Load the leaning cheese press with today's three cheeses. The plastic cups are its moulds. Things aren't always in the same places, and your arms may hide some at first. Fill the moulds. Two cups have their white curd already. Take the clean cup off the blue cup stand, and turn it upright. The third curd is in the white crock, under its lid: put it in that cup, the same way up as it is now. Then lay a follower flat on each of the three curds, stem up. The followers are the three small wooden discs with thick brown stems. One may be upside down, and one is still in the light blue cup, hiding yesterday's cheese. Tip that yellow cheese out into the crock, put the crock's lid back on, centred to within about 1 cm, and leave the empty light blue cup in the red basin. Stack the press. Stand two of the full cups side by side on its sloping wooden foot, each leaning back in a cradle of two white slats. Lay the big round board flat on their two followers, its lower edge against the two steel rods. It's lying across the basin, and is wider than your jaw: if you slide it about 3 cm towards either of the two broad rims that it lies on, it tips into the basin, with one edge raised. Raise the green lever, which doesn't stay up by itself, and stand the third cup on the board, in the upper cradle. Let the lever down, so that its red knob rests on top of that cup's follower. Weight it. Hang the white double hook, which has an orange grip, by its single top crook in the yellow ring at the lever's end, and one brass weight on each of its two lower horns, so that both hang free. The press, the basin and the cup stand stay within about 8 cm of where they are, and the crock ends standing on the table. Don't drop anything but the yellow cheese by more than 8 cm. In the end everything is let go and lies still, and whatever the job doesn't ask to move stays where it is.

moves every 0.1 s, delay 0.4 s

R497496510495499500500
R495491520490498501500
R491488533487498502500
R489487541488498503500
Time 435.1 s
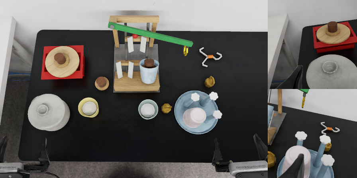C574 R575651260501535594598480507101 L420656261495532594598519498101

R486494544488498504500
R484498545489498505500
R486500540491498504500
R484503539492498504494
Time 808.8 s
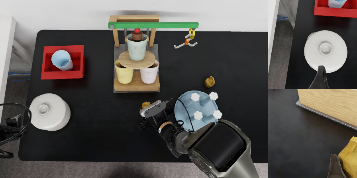C574 R516698295461565565588505547037 L418636271495583555600501507057

R516466515498520519490
R514469518498520520490
R512470520498520520490
R509470526499519521490
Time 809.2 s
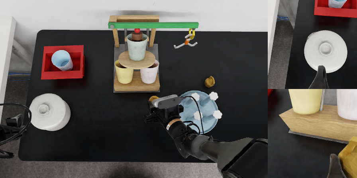C574 R522686296465563569594523526037 L418636271495583555600501507057

R506470531501519522490
R504471536502519522490
R503472538502518522490
R503475543502518522490
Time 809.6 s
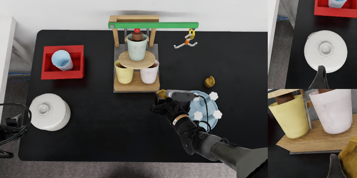C574 R528680300469562572591541504037 L418636271495583555600501507057

R503480545501518522490
R502484547502517521490
R502485549502516520490
R501486537503512515490
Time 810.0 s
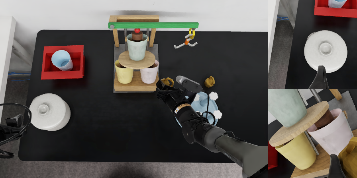C574 R529676308472558576581557487037 L418636271495583555600501507057

R502488537504511515490
R502491540504511516490
R503491540504511515490
R504492542505511515490
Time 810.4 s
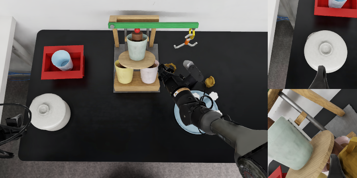C574 R531675322476554580562573469037 L418636271495583555600501507057

R504494543505510514490
R504495543506510514490
R503491531506507510490
R502491525506505509490
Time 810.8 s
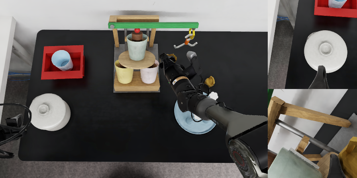C574 R532677333479552583546580461037 L418636271495583555600501507057

R502491524506505508490
R502491525507505508490
R502489523507504507490
R502487521508503507490
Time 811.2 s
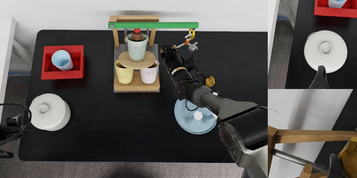C574 R533682342482551584533584457037 L418636271495583555600501507057

R501484519508503506490
R500482518508503505490
R500481517508503505490
R500481517508503505490
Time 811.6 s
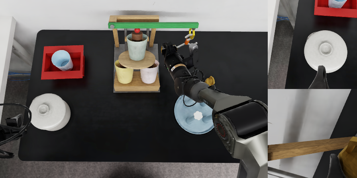C574 R534686346483551584527585454037 L418636271495583555600501507057

R501482517508503505490
R501481515508502504490
R500479513508502503490
R499477511508501503490
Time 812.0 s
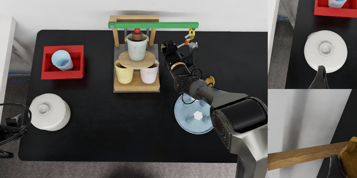C574 R535688350483550585523586454037 L418636271495583555600501507057

R499476511508501503490
R499476510508501503490
R499476510508501502490
R498476510508501502490
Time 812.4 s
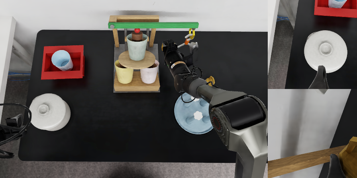C574 R535690351483550585520586453037 L418636271495583555600501507057

R498476510508500502490
R498476510508500502490
R498476510508501502490
R498477510508501502490
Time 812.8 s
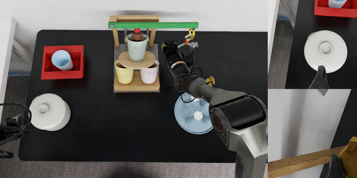C574 R535690351483550585519586453037 L418636271495583555600501507057

R499476510508501502490
R498476510508501502490
R498477510508501502490
R498477510508501502490
R498477510508501502490
R498477510508501502490
R498477510508501502490
R498479508507500501490
R499484505505500501490
R499489503503500501490
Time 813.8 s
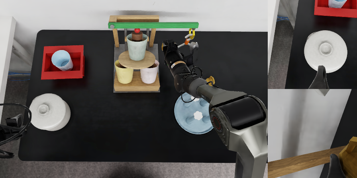C574 R535689351483549585519587454037 L418636271495583555600501507057

R499493502
R499493501
R499493501
R499494501
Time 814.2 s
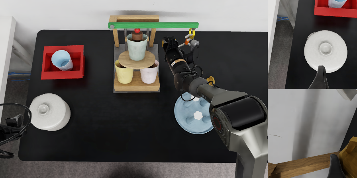C574 R535686353483545588518589458037 L418636271495583555600501507057

R499494501
R499493501
R499494501
R499494501
R499493501
R499494501
R499494501
R499494501
R499494501
R499494501
R499494501
R499496501
R499498500
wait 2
R500503501
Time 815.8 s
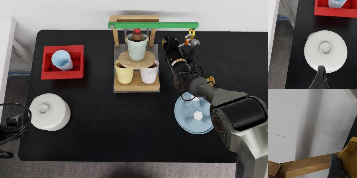C574 R535684354483544588518590459037 L418636271495583555600501507057

R500507501
R501511501
R501515501
R502516500
R503515500
R504513501
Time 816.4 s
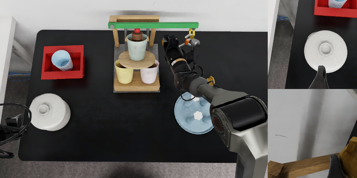C574 R535684354483543589517590460037 L418636271495583555600501507057

R505511502
R505511502
R505511501
R505511501
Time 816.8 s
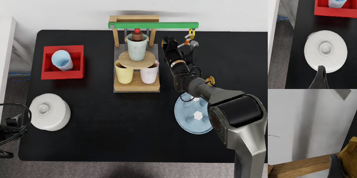C574 R535687354483543589517590460037 L418636271495583555600501507057

R505511501
R505511501
R505511501
R505511501
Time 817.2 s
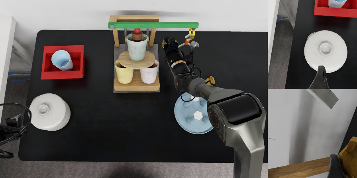C574 R536689355483543589517590460037 L418636271495583555600501507058

R505512501
R505512501499500496490
R505513501499500494490
R504513501498500490490
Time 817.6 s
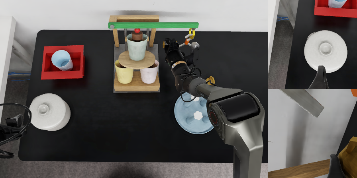C574 R537691355483543589517590460037 L418636271495583555600501507058

R504514501497500488490
R503516501497500486490
R501518499496500486490
R501520498495499485490
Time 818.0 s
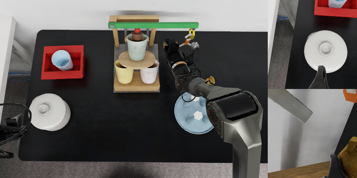C574 R538693356484543589521590461037 L418636271495583555600501507058

R502520498494499484490
R506519498494499481490
R509518497494500479490
R512517496493500476490
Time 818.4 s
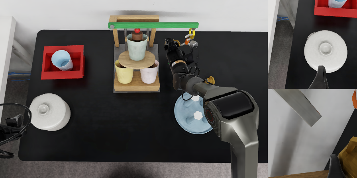C574 R540694357490544589531587461037 L418636271495583555600501507058

R513516496493500475490
R514516496493499474490
R514516496493499474490
R515515496493499474490
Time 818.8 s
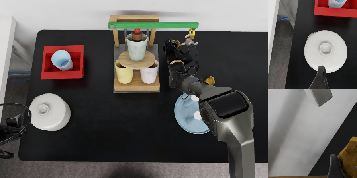C574 R543697358501548588549576458037 L418636271495583555600501507058

R515514497494499474490
R515513497495499474490
R514512497495499475490
R510511497496499482490
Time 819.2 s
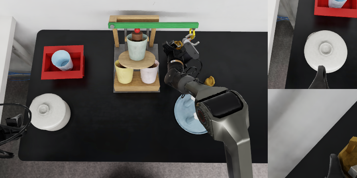C574 R548699357514551585568558454037 L418636271495583555600501507058

R508510497496500485490
R507511497496500487490
R507511497496499487490
R505513497497499490490
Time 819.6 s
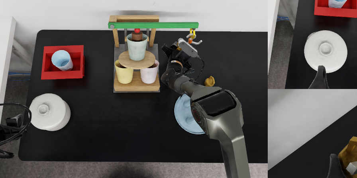C574 R553700357527548583581536453037 L418636271495583555600501507058

R503515498497499492490
R501514498498499495490
R500512498498499497490
R500509497
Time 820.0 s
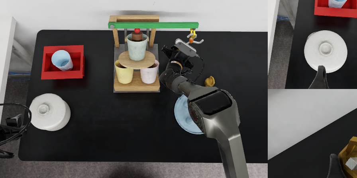C574 R556701357534546582585523452037 L418636271495583555600501507058

R499508497
R499508497
R499508497
R499508497
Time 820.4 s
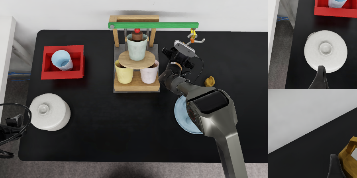C574 R557703357536545582586518452037 L418636271495583555600501507058

R499508498
R498507498
R498507498
R498507498
R499507498
R499506498
R499506498
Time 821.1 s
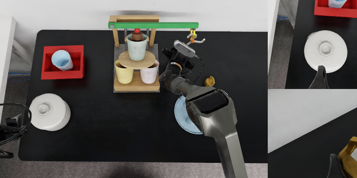C574 R557703357536544582586518452037 L418636271495583555600501507058

R499507498
R499507498
R499506498
R499506498
R499507498
R499507498
R499506498
R499506498
R499507498
R499506498
R499506498
R499506498
R499506498498499500516
R499506498498499500516
R499506498498499500512
R499507498
R499507498
R499507498
R499507498
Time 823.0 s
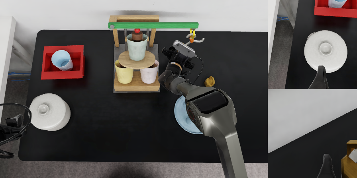C574 R557703357536544582586518452051 L418636271495583555600501507058

R499506498
R499506498
R498501484
R496495470497498501500
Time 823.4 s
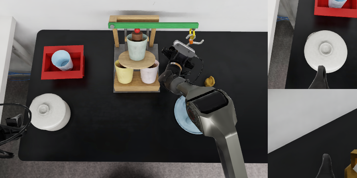C574 R557703357536544582586517453051 L418636271495583555600501507058

R496496473497499501500
R500496473495496502500
R505496470492493502500
R505498471487487502500
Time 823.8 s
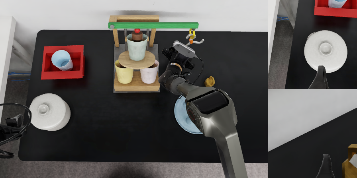C574 R557703356536544582587517453051 L418636271495583555600501507058

R504502476484484503500
R504502482481483503505
R504501484480482503505
R507496485480481501500
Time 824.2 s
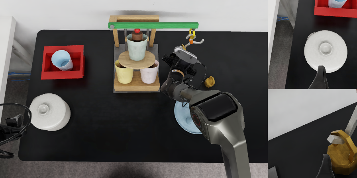C574 R556698348533546582589515456051 L418636271495583555600501507058

R511492485480480500500
R518486485481479498500
R523482485481479497500
R528479486483478495500
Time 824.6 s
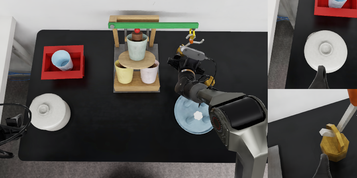C574 R558695343515561578595512473056 L418636271495583555600501507058

R531476488486477494500
R533477489489476494500
R533480489491476496500
R530488487492476497500
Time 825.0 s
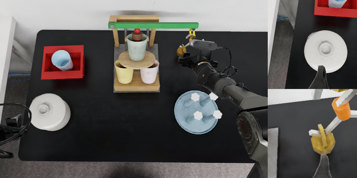C574 R564687342500573568600506493056 L418636271495583555600501507058

R527494486493475497500
R523502483494475498500
R520507482495475499500
R516516479495474500500
